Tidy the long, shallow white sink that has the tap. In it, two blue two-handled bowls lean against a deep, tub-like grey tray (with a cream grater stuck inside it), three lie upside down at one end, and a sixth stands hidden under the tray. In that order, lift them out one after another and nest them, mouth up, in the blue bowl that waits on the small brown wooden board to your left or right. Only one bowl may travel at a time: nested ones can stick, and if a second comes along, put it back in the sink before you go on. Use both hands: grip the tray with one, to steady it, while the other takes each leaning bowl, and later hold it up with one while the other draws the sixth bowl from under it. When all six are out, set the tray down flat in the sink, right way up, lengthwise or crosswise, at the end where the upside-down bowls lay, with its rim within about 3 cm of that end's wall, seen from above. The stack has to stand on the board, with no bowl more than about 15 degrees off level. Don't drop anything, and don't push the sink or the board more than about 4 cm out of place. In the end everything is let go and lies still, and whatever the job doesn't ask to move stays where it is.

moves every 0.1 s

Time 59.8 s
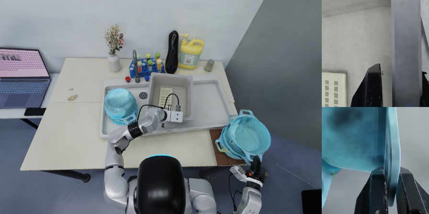C559 R610667289541500591500400500005e555680223 L525684343556577532492544410015e465656303

R498509503
R499510502
R499511502
R499511502
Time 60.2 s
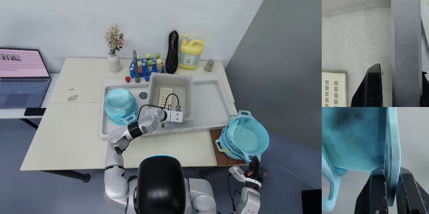C559 R610669289541500591499400500005e555680223 L525684343556577532492544410015e465656303

R499508502
R499506502
R499505502
R499505502
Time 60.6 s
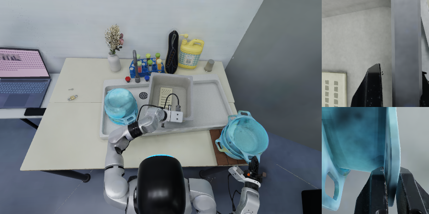C559 R610670289541500591499400500005e555681223 L526684343556577532492544410015e465656303

R499505502
R499505502
R499504502
R500503501
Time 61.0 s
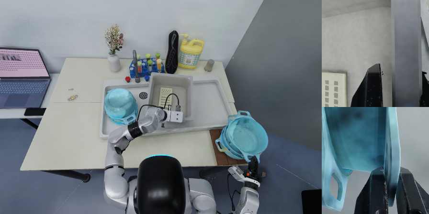C559 R610671290541500591499400500005e555681223 L526684343556577532492544410015e464656303

R500502501
R499502501
R499502501
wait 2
R500501500499500500520 L500500500500500500517
R500500500499500500520 L500500500500500500517
R493498486500500499514 L494491497500500500514
R487496472 L489481494
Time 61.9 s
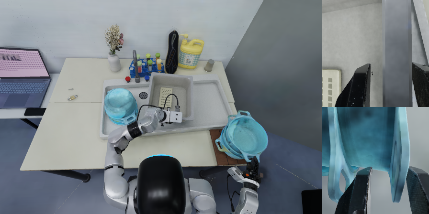C559 R609672289541503591500400503023e554681223 L524684342555578530491541409031e464656303

R485494468 L483470491
R487492473503499499500 L483460489504502497500
R488493475503499499500 L482457488504502497500
R493495481 L490467491504502498500
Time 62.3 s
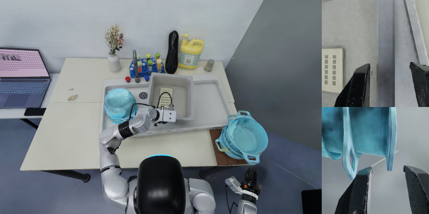C559 R604672278540502591500400502023e547677217 L516675337554579529492539408032e456652301

R497495489 L484475495508503497500
R501495495 L474481498511503496500
R502496495 L473482499512504495500
R502496496 L475485499513506495500
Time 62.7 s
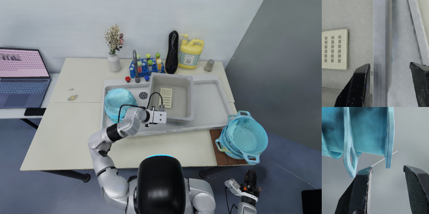C559 R603672277540502592500400502023e546677217 L506673336555577533492544410032e447652298

R502496496 L472488502515506494500
R502497497 L474489503514505495500
R501499498 L478487504516506494500
L477488505517506495500
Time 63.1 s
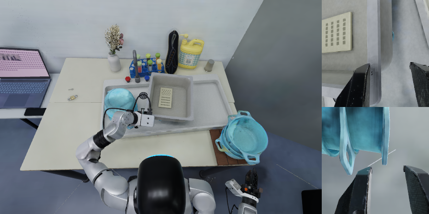C559 R604671276541500591499400501023e546676216 L494674336561570538491553416032e436657289

L476492507517505496500
L480491509518505496500
L481494513519503497500
L482496514519502498500
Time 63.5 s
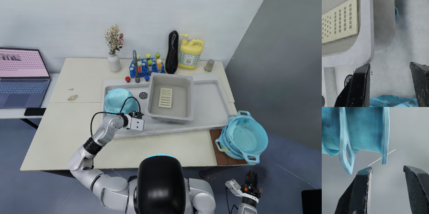C559 R604671276541500591499400501023e546676216 L486677338564562545490565425032e430661280

L486499516520501500500
L489502517521501501500
L494507520522499503500
L499511522522499504500
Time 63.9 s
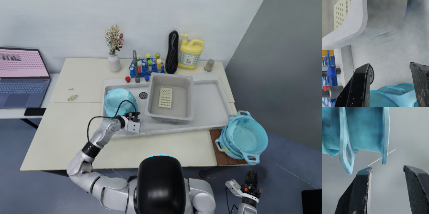C559 R604671276541500591499400501023e546676216 L482681343563555555489577437032e429664277

L503515523523496506500
L504517522524493507500
L507512517522489508500
L509507514521486508500
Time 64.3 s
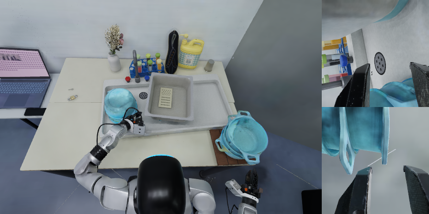C559 R604671276541500591499400501023e546676216 L483691350551545573487588455032e433672276

L509499506518483506500
L504495500515480506500
L496490491512479504500
L489489485509478503500
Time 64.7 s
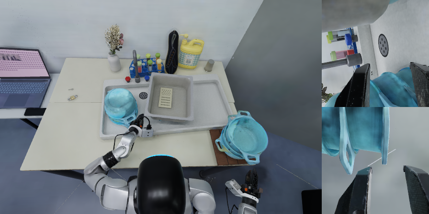C559 R604671276541500591499400501023e546676216 L484694348529539587490592462032e439680276

L482488480506478502500
L482486479505480501500
L485486483505485500500
L488487486504489499500
